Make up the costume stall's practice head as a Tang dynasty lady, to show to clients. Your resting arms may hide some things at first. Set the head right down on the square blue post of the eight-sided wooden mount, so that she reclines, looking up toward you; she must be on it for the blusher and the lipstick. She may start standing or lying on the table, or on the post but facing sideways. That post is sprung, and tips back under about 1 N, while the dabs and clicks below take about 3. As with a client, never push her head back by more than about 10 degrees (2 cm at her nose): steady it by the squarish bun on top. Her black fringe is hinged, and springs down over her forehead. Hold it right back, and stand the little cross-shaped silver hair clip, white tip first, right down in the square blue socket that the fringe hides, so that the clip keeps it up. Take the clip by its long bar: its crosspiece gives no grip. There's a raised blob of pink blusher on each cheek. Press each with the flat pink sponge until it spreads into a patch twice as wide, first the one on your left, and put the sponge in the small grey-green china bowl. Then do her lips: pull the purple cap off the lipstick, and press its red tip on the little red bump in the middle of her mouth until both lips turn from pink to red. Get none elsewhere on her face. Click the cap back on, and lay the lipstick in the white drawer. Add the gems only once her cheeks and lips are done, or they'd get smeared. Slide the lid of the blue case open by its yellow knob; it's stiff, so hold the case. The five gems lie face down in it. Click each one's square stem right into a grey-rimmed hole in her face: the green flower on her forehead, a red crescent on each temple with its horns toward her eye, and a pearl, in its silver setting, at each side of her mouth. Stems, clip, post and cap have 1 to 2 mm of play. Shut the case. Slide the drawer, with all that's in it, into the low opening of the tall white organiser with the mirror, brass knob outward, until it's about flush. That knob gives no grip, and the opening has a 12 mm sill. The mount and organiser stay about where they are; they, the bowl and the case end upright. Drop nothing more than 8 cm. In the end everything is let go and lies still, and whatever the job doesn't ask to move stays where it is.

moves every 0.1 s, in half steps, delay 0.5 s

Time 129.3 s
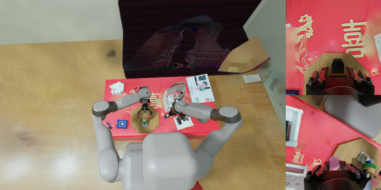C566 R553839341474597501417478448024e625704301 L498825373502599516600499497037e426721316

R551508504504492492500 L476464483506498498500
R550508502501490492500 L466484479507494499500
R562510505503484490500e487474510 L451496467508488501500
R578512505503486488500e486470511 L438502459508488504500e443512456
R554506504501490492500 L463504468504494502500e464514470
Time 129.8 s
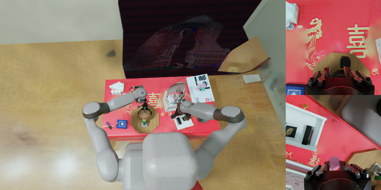C566 R567840342481598502422486439024e626699300 L490815370501598519600498502036e416717311

R551506504501490492500 L466510466504492502500
R563510507501484489500 L453512466508488501500
R575512505499484486500e484486515 L440520453507486502500
R549508505500490490500e482486516 L461516467504492502500
R551506506500488490500 L464516467504492502500
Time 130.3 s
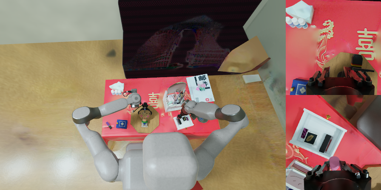C566 R581843343488599503428493431024e624695301 L479813363498597526599499510036e404716303

R565510502497484490500 L452520464508488504500
R576510507497484487500 L443528453506486505500
R553506507499490488500 L467520465504492502500
R549506505497488490500 L464518467504492502500
R564510504496484488500 L452522464507488502500
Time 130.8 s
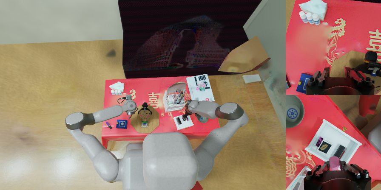C566 R595845344496600502437499422024e622692303 L468815357494594533598499520036e396718295

R578512505495484484500 L442530454505486504500
R552510502496490488500 L466522466502492503500
R549508505495490491500 L467522467504492502500
R565510502493484488500 L456526466507488502500
R579512504492484483500 L443536453505486504500
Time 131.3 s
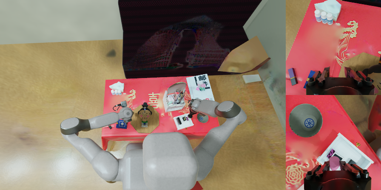C566 R613847346508600499450503414024e619692306 L453821347486591538595501532036e389719286

R550508502496490488500 L464524467504492502500
R548508503496490488500 L464526467504492502500
R558510503492486486500 L457530468507490502500
R571510503491484485500 L446540453505486504500
R548506503494490489500 L466526466502490503500
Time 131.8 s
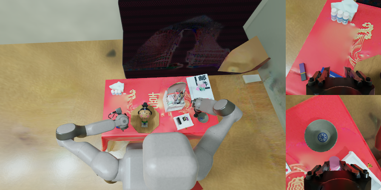C566 R627849347519598496461503408024e615695310 L442827340480589542591501541036e384720278

R531504501497496492500 L470532468502492503500
R524504502498494494500 L461538469507490502500
R527504499498494494500 L448550456504488505500
R519504498498496497500 L464532470502492503500
R509502498 L473540475501494502500e500524480
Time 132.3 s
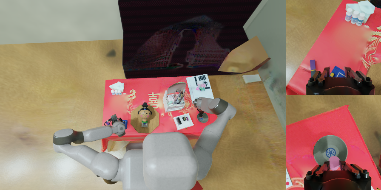C566 R639851348528596493470502405024e611698313 L433833332475586544587501549036e381722271

L470552478504490502500e502534480
L463564468502488503500
L478544479501494502500
L485540487501496502500
L490544490
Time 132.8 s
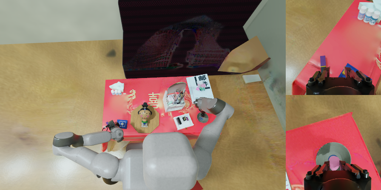C566 R644852348532595493474501404024e610700314 L425842327470583547584499555036e380725268

L489546486500496503500e508538481
L487538487e506538475
L493532488500496500500
L494522492
L498518497
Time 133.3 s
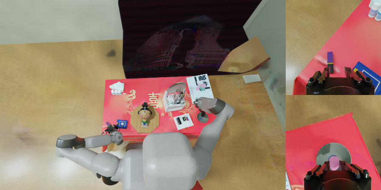C566 R644852348532595493474501403024e610700314 L419854323466582547580499560036e382732265

L496516498500498500500
L496516495e504522479
L496514495500496500500e502524473
L494516492
L498512497
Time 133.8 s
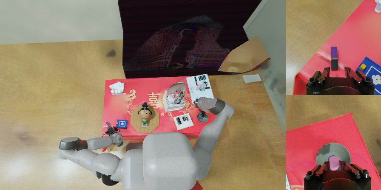C566 R644852348532595493474501403024e610700314 L417861320464581546579500561036e383738262

L502506499
hold
hold
hold
R504526499 L496508505
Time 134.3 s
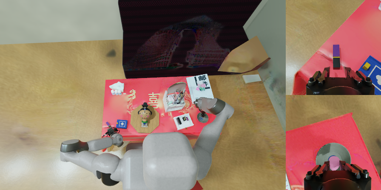C566 R644852348532595492474501403024e610701314 L416864320463581545578500563036e384741260

R510550500 L492518509
R509564498 L489522511
R511562504 L489522511e507520487
R506546505 L489522511e506522482
R504530505 L489524509
R499516506 L490520510
R497510502 L490518510
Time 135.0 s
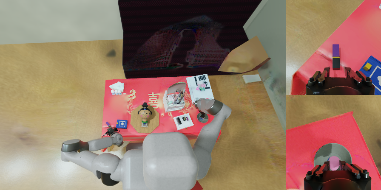C566 R646860347532594492474500403024e609707314 L415867321464581546578499563036e385743260

R497504502501500502516 L492512506
R495502504501500502516 L496508501e503512488
R495502504500500500512 L500504500500500500474e502510486
R495502504 L499504498500500500474
R497500502 L500502500500500500483
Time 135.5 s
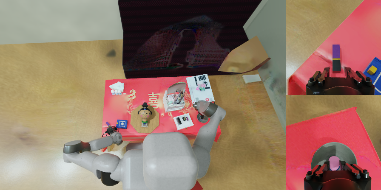C566 R647867347533594492474501403026e607716314 L412872324463581546578499563036e386747258

L500500500500500500489
L500500497500500500489
L500500497500500500489
L500476497
L502452499
